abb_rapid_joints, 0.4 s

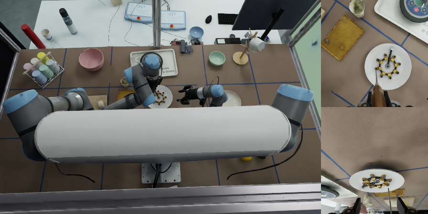R joints 35 -74 92 -15 112 191, 436 -145 142, 21 73 -65, -96 27 0, 69. L joints -36 -146 -102 -62 -114 262, 435 34 267, 0 1 -100, 57 -82 -1, 25. Camera -165 23 1438, 37 -2 -93, -4 -100 1
T_ROB_R: MoveAbsJ [34.7,-73.8,91.8,-15.3,111.7,191.2], vmax, fine, tool0;
T_ROB_R: g_MoveTo 69.4;
T_ROB_L: MoveAbsJ [-36.2,-146.4,-102.3,-61.6,-114.3,261.9], vmax, fine, tool0;
T_ROB_L: g_MoveTo 25.0;

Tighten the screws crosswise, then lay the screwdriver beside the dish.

T_ROB_R: g_MoveTo 69.8;
T_ROB_L: MoveAbsJ [-36.4,-146.5,-102.3,-61.4,-114.4,256.6], vmax, fine, tool0;
T_ROB_L: g_MoveTo 0.4;
